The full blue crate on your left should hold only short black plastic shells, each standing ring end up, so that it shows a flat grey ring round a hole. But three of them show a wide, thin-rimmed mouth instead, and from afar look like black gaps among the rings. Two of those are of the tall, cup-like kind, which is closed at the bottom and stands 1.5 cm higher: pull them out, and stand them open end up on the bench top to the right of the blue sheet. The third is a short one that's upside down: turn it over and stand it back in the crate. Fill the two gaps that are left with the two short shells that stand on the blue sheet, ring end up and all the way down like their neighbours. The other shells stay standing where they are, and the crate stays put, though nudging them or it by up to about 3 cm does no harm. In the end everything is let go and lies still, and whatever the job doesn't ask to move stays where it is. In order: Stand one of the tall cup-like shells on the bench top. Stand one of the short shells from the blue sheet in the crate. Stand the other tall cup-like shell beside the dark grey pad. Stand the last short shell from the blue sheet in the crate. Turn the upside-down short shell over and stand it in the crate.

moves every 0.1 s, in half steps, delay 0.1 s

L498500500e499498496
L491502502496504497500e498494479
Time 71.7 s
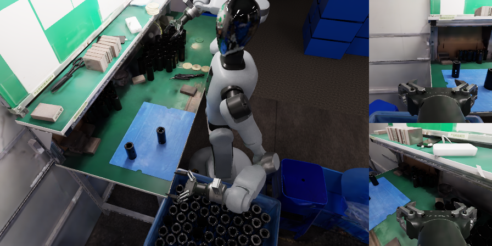C550 R465697589428558462453500588102e608656590 L477735367409527531533502595102e598752397

L483504503491510494500e496484457
L475506505485516491500e494474436
L468510506484520489500e489466419
L462514509481524484500e483456407
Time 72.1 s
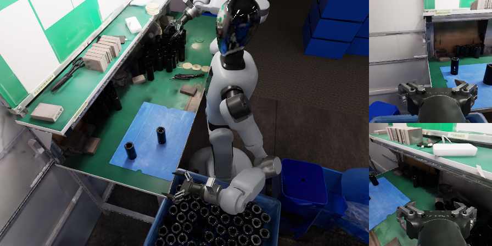C550 R465697589428558462453500588102e608656590 L473737368414534537542508590102e596748386

L460520509477528482500e476444396
L459524511475530479500e469432391
L460532509472530476500e461420391
L462536509468532474500e451410393
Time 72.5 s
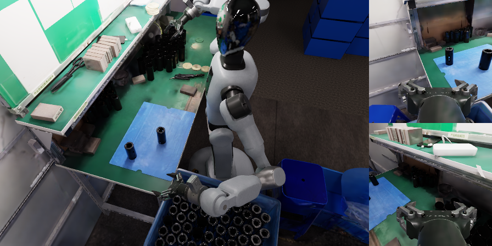C550 R465697589428558462453500588102e608656590 L465742369429553545561516577102e590734366

L464540508467534471500e440400397
L467542502465534471500e430392406
L472544495463532471500e422388418
L478542488463530469500e415386431
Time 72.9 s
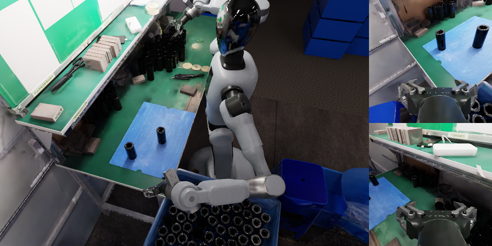C550 R465697589428558462453500588102e608656590 L459752369456580541583519553102e574711346

L483540483461530468500e408384446
L484536477461528470500e408386461
L487530473462526473500e409392475
L488524467464524475500e411400488
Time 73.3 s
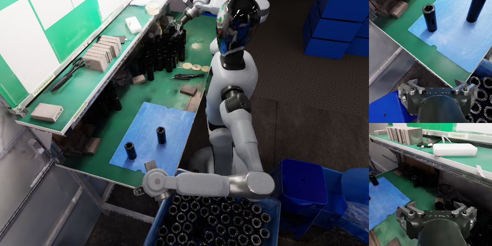C550 R465697589428558462453500588102e608656590 L457758363480595523594513530102e556689338

L488516467466520477500e415412499
L487510469469518480500e422422506
L489502470473516483500e433432510
L491500474476512485500e445446512
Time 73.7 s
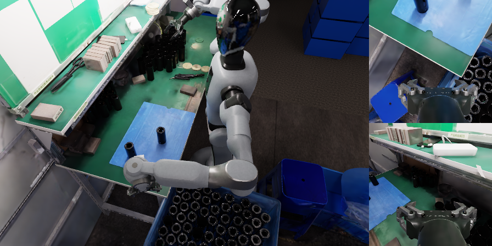C550 R465697589428558462453500588102e608656590 L455759356495600504599505516102e543675338

L493500480483508491500e459462511
L496500487491504494500e479480506
L497498493e491492502
hold
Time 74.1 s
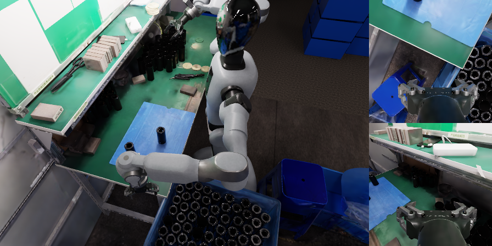C550 R465697589428558462453500588102e608656590 L454759354498600498599502513102e537670339

hold
hold
hold
L515498497500504500462
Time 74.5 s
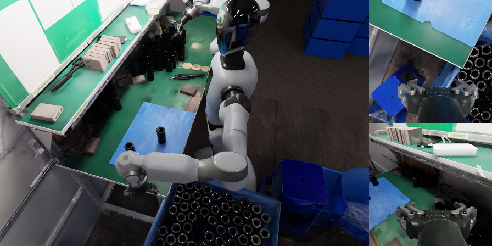C550 R465697589428558462453500588102e608656590 L455759353498600498599502513102e539670339

L532498492500506500462
L564502485500510500471
L584502483500514500490
L605502481502516500500
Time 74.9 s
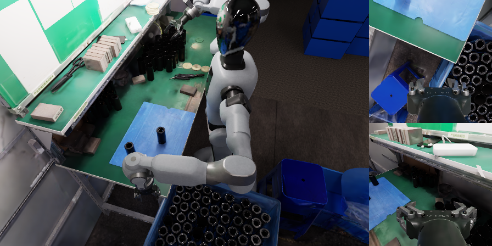C550 R465697589428558462453500588102e608656590 L464759350498600497600502508065e547669338

L627500475502520500500e609348536
L658500460502522500500e625310562
L688502449502520498500e642316579
L700504450504516499500e642348589
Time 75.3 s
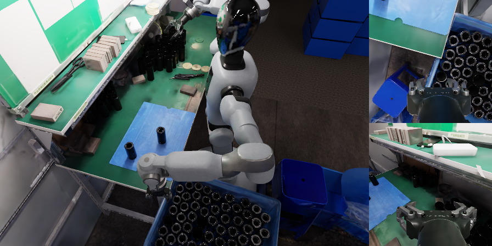C550 R465697589428558462453500588102e608656590 L486758342497600497600503491065e564650346

L686504461504514499500e624390586
L647512476503514496500
L617518483502518498500
L592544485502514498500
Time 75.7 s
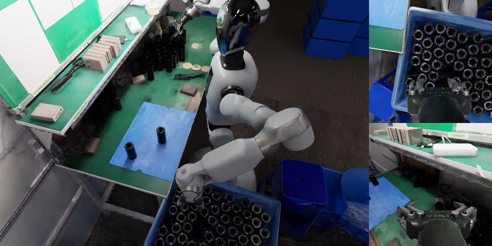C550 R465697589428558462453500588102e608656590 L515760335498600498598502479065e581635357

L569568490500508500500
L536590501
L517596505
L502578509
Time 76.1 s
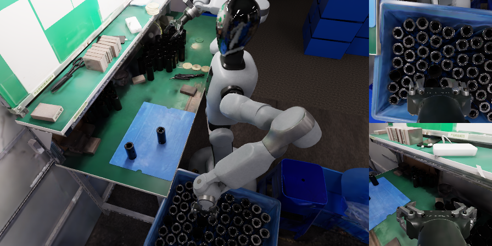C550 R465697589428558462453500588102e608656590 L521775334497600498597502477065e583636357

L504552503e471516478
L500526500e479504490
L504510499
hold
